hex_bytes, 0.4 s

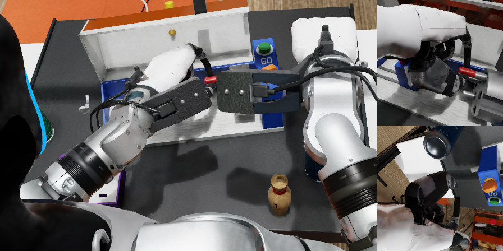R 73 565 481, -7 94 32, 10 -31 94, 20, tips 11 87 182, 0 122 181, -11 83 117, -28 85 117, -46 87 119. L -63 650 546, 57 77 28, 4 31 -95, 10, tips 6 -89 180, -4 -117 177, -16 -83 118, -33 -83 117, -51 -87 118. Camera 740, -13 81 57, 99 16 0

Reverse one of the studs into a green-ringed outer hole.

800800800800800800B9980080080080080080080080080080080080080080080084480283B800800800FFF800800800800800800800800800800800800800800800
